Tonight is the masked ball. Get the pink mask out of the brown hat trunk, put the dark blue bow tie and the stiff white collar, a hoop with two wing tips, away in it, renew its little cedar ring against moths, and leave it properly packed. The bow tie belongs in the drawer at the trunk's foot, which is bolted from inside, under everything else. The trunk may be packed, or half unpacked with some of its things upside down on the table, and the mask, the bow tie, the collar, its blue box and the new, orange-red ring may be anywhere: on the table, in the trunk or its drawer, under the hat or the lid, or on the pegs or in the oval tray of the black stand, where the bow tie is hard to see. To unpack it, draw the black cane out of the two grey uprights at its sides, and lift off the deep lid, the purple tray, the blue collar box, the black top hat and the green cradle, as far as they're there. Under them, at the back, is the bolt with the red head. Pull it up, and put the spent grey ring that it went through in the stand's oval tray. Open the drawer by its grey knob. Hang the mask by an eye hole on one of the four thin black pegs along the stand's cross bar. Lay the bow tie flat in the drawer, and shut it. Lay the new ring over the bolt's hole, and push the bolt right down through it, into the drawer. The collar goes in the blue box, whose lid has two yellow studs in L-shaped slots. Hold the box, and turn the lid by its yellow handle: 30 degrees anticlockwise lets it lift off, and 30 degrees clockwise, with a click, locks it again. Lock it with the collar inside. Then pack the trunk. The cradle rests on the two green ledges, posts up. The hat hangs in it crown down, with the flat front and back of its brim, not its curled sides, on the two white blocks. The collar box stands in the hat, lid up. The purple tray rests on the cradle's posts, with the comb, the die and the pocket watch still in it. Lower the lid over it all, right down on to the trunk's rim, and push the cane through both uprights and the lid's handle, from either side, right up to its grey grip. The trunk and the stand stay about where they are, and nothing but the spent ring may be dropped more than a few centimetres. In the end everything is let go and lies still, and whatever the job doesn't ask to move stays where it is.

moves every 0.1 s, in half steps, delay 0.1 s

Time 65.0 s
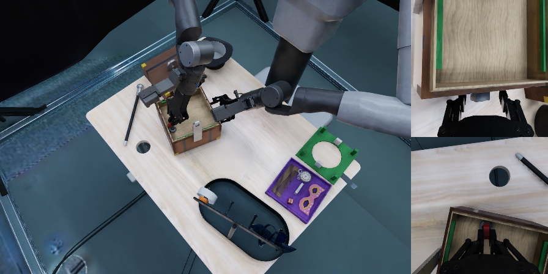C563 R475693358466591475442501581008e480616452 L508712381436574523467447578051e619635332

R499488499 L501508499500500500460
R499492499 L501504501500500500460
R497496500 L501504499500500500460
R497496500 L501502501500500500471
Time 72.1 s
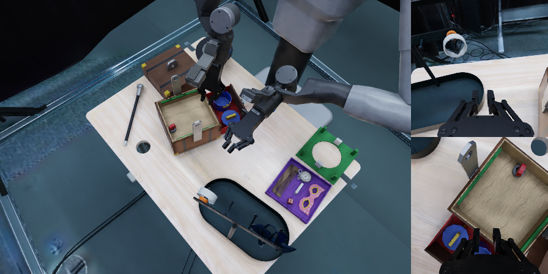C563 R505686375482592466410499543021e474609465 L514681328434525429432520570013e626644340

R539512532503470500500 L484498439475484506500
R531512528503478500500 L487500453480488503500
R526514525501478499500 L483498452480488503500e482528530
R527522529501470499500 L480494438473486507500e475536540
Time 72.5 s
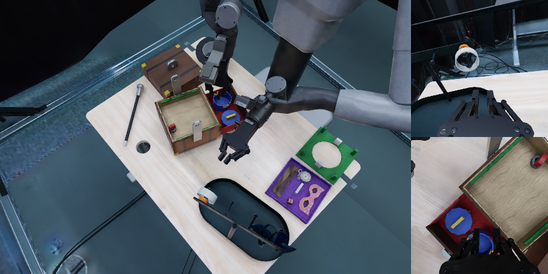C563 R511688380489593464403498525021e474608468 L510680317440509420425528560013e622649345

R520520525504478499500 L488508452482488504500
R517524525504478499500 L488508452480488503500
R516528527501474499500 L481498445475488506500
R512528528504480499500 L483500452480490503500e468524536
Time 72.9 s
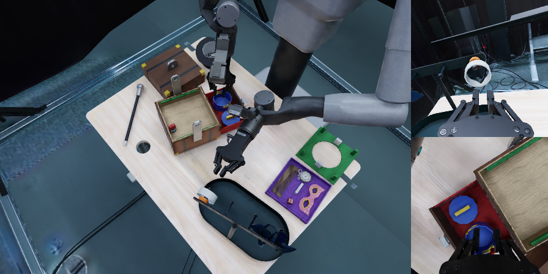C563 R514691384495593463400498509021e473608471 L508680308446495416420533550013e618653350

R512528525504480499500 L491502477492494500500e493524535
R512528523501476499500 L506510491
R509530525504478499500 L503504497
R506520517504488499500
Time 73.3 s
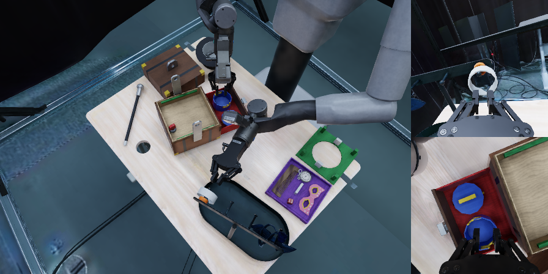C563 R517696388501594465400499493021e473608475 L507680306448492415419535546013e616656355

R503516514501490499500 Le507514521
R503516514501490499500 Le510516527
R504518516503490500500 L504506499
R506514511501490499500
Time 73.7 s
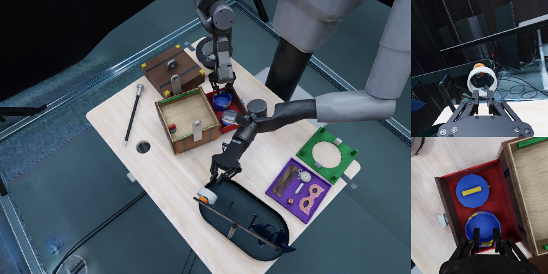C563 R517698390504594465401499486021e473608476 L507680306448492415419535546013e617658357

R503514511501492499500
R500514511501492501500 Le504510518
R502514510501492501500 Le506512523
R503510508501494499500 L503504497
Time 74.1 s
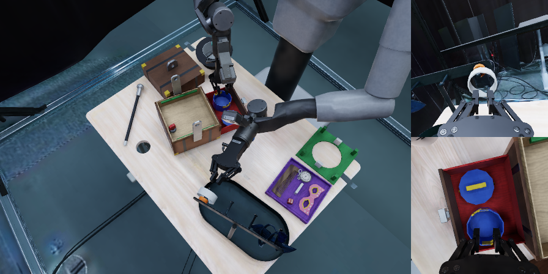C563 R518701392506594466402499480021e473608477 L507680306448492415419535546013e617659359

R500506506
R497504503
hold
hold
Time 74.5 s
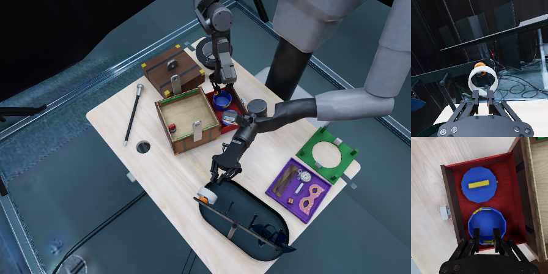C563 R518701393507594467402500479021e473608477 L507680306448492415419535546013e617659360

R499516501 L491500489
R499528501500498503500 L486498480
R500530503 L486494478
R503524503 L488494480
R503520500 L490496485e494504509
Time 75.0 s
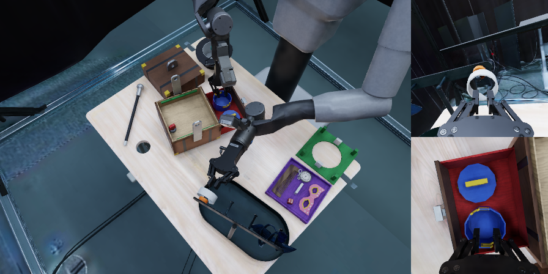C563 R517706393506594466402498478021e473609476 L505680302448492415419535546013e615659360

R504518501 L491498486e494506511
R504512501 L498502490
R504510501 L498502490
R504512501 L496500490
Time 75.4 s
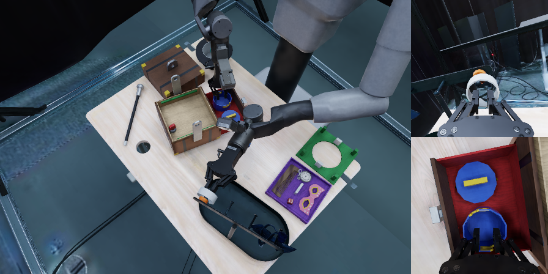C563 R517708393506594466402498478021e474610475 L503680300448492415419535546013e614659361

R504516501 L494498489
R504514501 L494498489
R504508501500500500530 L496498493499502501527
R504504501500500500530 L499498496499502501527
